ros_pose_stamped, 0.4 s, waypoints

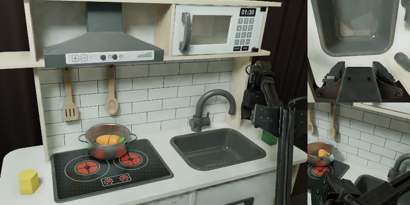R 347 -262 77, 5 -6 -100, 99 -9 6, 49. Camera -181 327 416, 83 -41 -38, -43 -90 4
pose: {position: {x: 0.3466, y: -0.2623, z: 0.0767}, orientation: {x: 0.739, y: 0.673, z: -0.001, w: 0.038}}
gripper: {position: 0.0490}

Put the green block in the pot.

pose: {position: {x: 0.3485, y: -0.2885, z: 0.0626}, orientation: {x: 0.725, y: 0.688, z: 0.002, w: 0.025}}
gripper: {position: 0.0500}
